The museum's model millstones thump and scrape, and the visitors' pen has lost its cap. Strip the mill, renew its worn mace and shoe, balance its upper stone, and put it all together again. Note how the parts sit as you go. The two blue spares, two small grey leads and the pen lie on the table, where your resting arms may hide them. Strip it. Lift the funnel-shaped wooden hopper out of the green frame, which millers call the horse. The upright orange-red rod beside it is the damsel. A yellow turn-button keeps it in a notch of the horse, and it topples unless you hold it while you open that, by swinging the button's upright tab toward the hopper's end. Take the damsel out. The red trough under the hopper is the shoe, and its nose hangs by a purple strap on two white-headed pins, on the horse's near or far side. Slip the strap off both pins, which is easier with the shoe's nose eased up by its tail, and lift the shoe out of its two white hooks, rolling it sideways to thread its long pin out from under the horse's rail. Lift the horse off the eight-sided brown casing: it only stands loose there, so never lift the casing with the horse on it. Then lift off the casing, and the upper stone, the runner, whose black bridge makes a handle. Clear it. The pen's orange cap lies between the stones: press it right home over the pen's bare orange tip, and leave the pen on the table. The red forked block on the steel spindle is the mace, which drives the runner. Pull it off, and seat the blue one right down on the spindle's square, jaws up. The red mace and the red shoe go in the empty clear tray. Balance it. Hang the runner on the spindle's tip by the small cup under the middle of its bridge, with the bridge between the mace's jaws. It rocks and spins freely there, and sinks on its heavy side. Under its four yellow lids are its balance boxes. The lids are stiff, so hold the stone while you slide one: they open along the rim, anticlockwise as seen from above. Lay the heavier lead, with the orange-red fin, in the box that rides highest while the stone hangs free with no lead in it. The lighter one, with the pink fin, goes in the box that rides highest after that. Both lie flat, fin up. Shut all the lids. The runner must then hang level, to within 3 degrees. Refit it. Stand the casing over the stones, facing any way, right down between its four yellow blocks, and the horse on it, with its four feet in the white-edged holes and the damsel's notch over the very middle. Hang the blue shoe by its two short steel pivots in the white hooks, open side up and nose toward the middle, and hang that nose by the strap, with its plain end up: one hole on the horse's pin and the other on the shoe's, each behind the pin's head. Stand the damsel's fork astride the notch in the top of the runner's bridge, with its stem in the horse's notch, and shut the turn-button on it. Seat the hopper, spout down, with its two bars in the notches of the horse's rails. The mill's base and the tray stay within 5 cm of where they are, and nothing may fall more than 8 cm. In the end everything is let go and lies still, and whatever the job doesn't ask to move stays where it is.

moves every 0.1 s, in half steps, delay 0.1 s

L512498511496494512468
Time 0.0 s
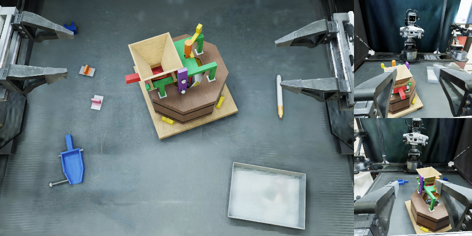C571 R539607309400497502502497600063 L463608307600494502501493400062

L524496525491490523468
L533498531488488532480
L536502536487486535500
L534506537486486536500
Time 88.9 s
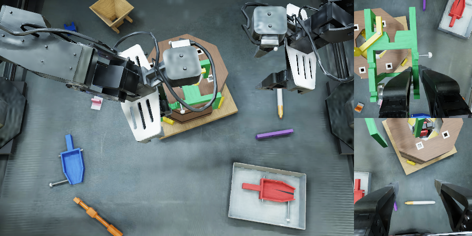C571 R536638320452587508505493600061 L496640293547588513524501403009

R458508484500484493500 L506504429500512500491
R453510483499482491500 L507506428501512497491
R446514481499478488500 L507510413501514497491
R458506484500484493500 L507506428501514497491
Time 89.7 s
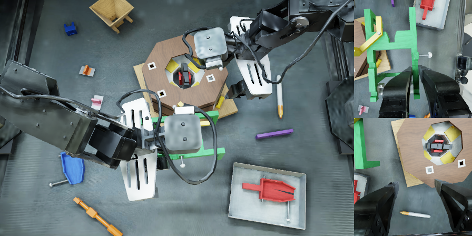C571 R521645317464593501484493599061 L496645272548587507512501401010

R460504483500484493500 L496560462501508502491
R455508482501480490500 L497572471
R450512478501478490500 L500580471503506501491
R465504483500486493500 L498560475503506501491
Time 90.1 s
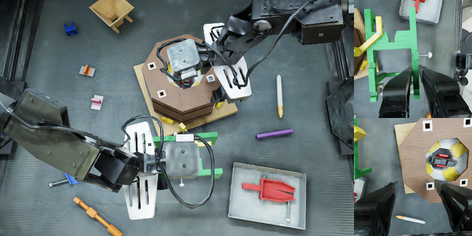C571 R513649316471596498474494596061 L496656266548587505509501400010

R481494486500492500500 L497554481501506502491
R493486490 L497550488
R496484491 L496550491
R496484491 L496544491
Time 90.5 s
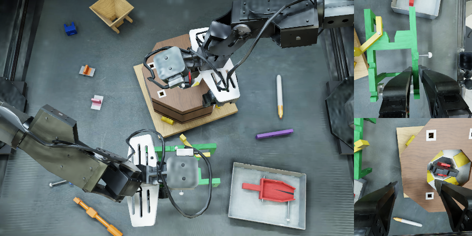C571 R510651315474597497470495595061 L496664263548588504508501400010

R499486491 L496536491
R499486491 L496530491
R498484489 L496522493
R498484489 L497520492
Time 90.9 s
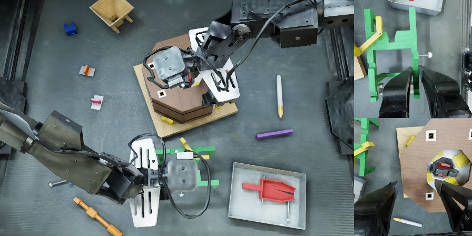C571 R510651315474596497470495595061 L496669263548588504508501400010

R498484489 L496520491
R498484489 L496522493
R498484489 L496524493
R500486493 L496518493
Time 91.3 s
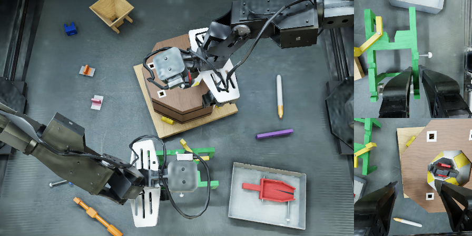C571 R510651315474596496469495595061 L496672263548588504508501400010

R499486496 L496512493
R499488498 L496508493
R500490500 L496508493
R500490500 L496506493
R499488498 L497506492
R500490500 L497508492
R500492500 L497506492
R500490500 L497506492
R500490500 L496506493
R500490500 L497506492
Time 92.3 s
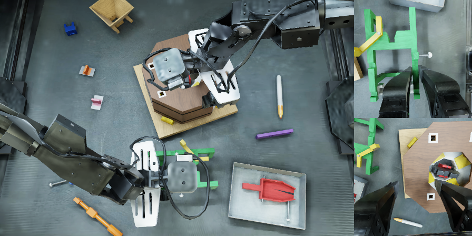C571 R509650314473596496469495595061 L496673263548588505507501400010

R500492500 L496506493
R500492500 L497506495
R500494500 L495506496
L497506495
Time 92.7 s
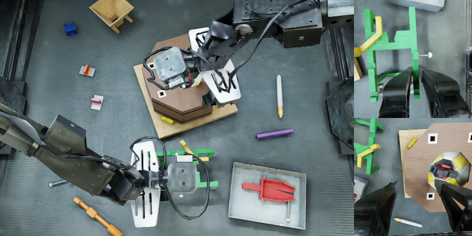C571 R509649314473596496469495595061 L496673263548588505507501400010

L496504493
L495506496
L496504493
L496504493
L496504493
L496506493
L496504493
L497506495
L496504493
L497504495
L497504495
R502530499499500496500 L497504495
R502560499500500493500 L497506495
R503558498499500491500 L497504495
R505556497500500493500 L496506493
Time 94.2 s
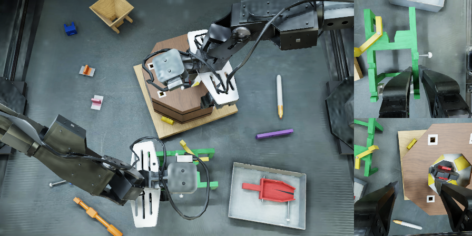C571 R509652314473596496469495595061 L496673263548587505507501400010

R502552496498500494500 L497506495
R502544496 L496506493
R506530498 L497506495
R511522498501500494460 L497504495501502502523
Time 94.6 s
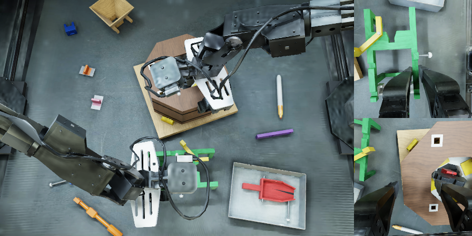C571 R508657314473596496469496595061 L496673263548587505507501400009

R509520499501500494460 L497504495501502502523
R509518499499500496460 L497502495500502500518
R509520499499500496460
R509518499499500496460 L502498503
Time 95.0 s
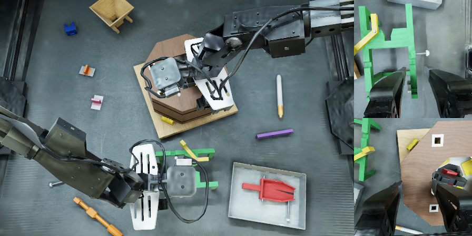C571 R508657314473596496469495595047 L495674262548588504506501400031

R509518499499500496460 L501498504
R509518499 L501500504
R507518500 L501498504
R509518499
R509520499 L501498504
R507518500 L501498504
R509518499 L489474502
R509518499 L478448500
R503478501501500497490 L464426512
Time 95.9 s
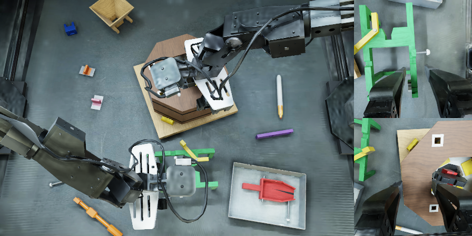C571 R508657314473596496469495595047 L494673262547588505507502400031

R497438499500502500490 L456420527499500496500
R496412501 L456436549498498494500
R496402501 L459452561498496494500
R497408502 L464464572501494494500
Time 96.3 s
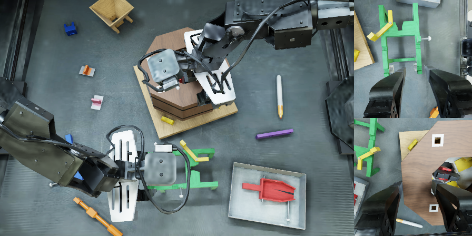C571 R508648314475597496469496595047 L487662267549587504506502400031

R498416516 L463468575499494496500
R497420528501504502490 L463464575501496494500
R497428538501506502490 L464466572501496494500
R493452565501510502490 L463468570499496496500
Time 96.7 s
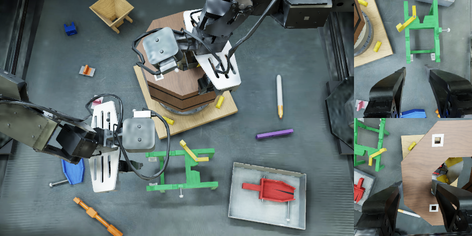C571 R507635315475597495469496595047 L480657278551586506509502400031

R491476583501512502490 L464470572499496496500
R490496593501514502490 L463472570499494496500
R488506594500514500490 L464472572501494497500
R487508593499514498490 L463474570501494497500
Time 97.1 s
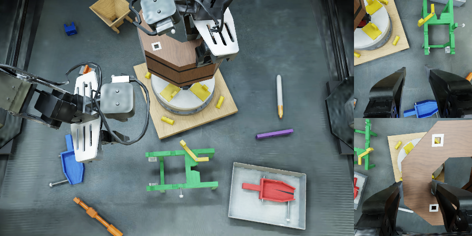C571 R506630327473596497475495597047 L474651290553584507510502401031

R486504591500514500490 L461476572499494498500
R489504592500514500490 L461474572501494497500
R489504592500514500490 L461474572501494497500
R489506592499514498490 L460478570499494498500
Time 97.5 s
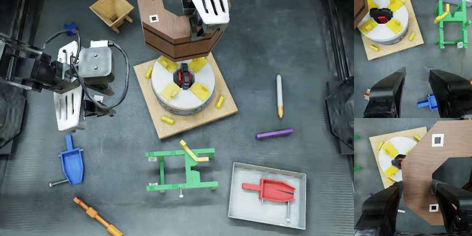C571 R504630342473596499482496598047 L468646302555583509512502401031

R489514592500512500490 L460476570499494498500
R491522590500512500490 L460474570498492497500
R491526588502512499490 L459476568499492498500
R492544575502512499490 L474486544497494499500
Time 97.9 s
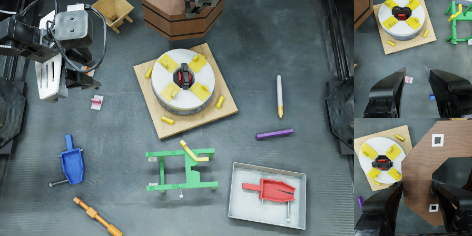C571 R502632356473596501488496599047 L461640314557581511515503401031

R496562563499510498490 L489498519
R499572556499508498490 L497506502
R504556538498506497490 L500508500
R507564532498506497490 L501508502
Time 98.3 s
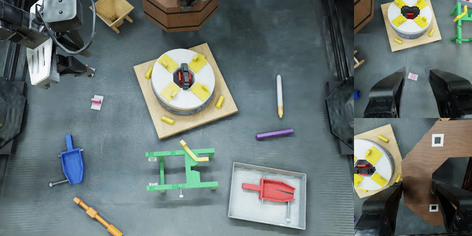C571 R501640365473596502493496600047 L458639318558581511517502401031

R504572528 L501506502
R504580531499506498490 L501506502
R507558524 L501506502
R508550516 L501506502
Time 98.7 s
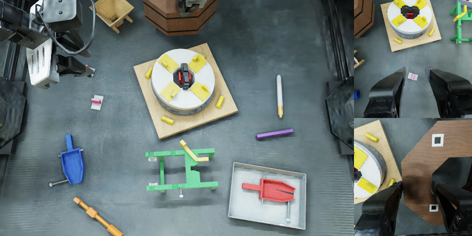C571 R500650369473596503494496600047 L458639318558581511517502401031

R508548509 L501506502
R508548509 L501506502
R508542509 L501506502
R508536509 L501506502
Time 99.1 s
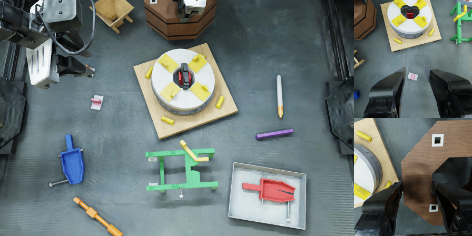C571 R500657370473596503495496600047 L458639318558581511517502401031

R508532509 L501506502
R508526509 L501506502
R510524508 L502506503
R508524509 L501506502
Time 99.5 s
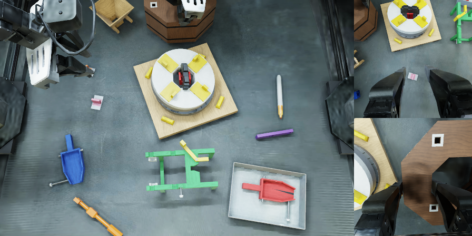C571 R500660370473596503495496600047 L458639318558581511517502401031

R510528508 L502506503
R508526509 L502506503
R510520508 L501506502
R510514508 L502506503
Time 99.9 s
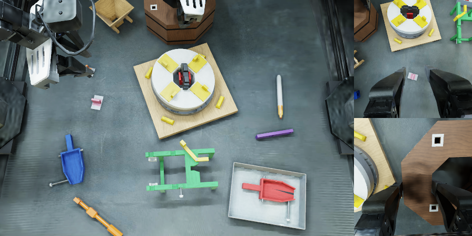C571 R500662370473596503495496600047 L458639318558581511517502401031

R511514505 L501506502
R510514508 L502506503
R510512508 L501506502
R510512508 L501506502
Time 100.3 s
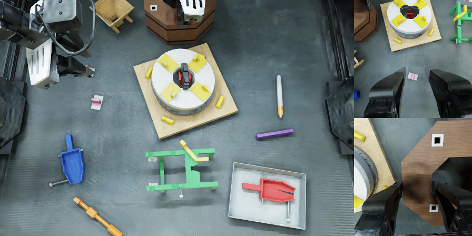C571 R500663370473596503495496600047 L458639318558581511517502401031

R510510508 L502506503
R510512508 L502506503
R509510506 L501506502
R509510506 L502506503
R510510508 L502506503
R510510508 L502506503
R511512505 L502506503
R510512508 L502506503
R509510506 L501506502
R509510506 L502506503
R509510506 L501506502
R509510506 L502506503
R509510506 L501506502
R509510506 L502506503
R511512505 L502506503
R509510506 L502506503
R509510506 L502506503
R509510506 L502506503
R509510506 L502506503
R498490508501502502490 L501506502
R487472509504500507490 L501506502
R489476509503500505516 L502506503
R488476508503500505516 L501506502
R488476503503500505514 L502506503
R489482498 L501506502
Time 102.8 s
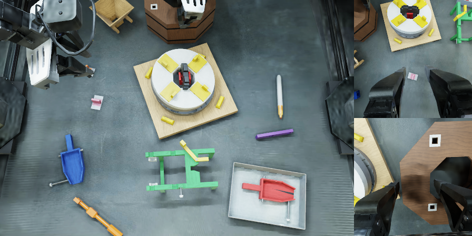C571 R500662372472596503496495600060 L458639318558581511516502401031

R490482499 L501508502
R489482498 L501506502
R489482498 L502506503
R498454501 L501506502
R508428502 L502506503
R512414485502514506470 L501506502
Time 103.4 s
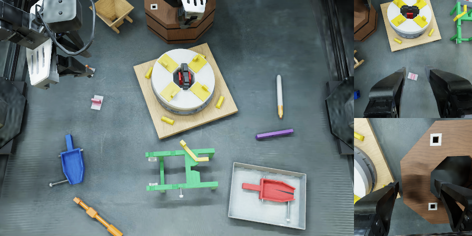C571 R501661371473596503495496600061 L458639318558581511516502401031

R512412468500526507470 L502506503
R506434451497536507482 L501506502
R499454438494538506500 L501506502
R494464434494538506500 L502506503
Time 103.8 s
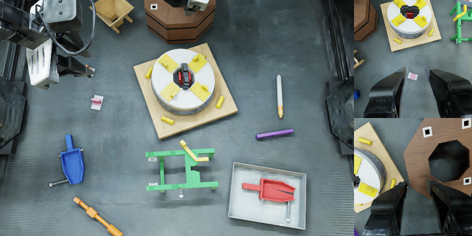C571 R504651369473596506516498599032 L458639318558581511516502401031

R493466435497538507500 L502506503
R495468438497540507500 L501506502
R495470438497538507500 L502506503
R495472438497538507500 L501506502
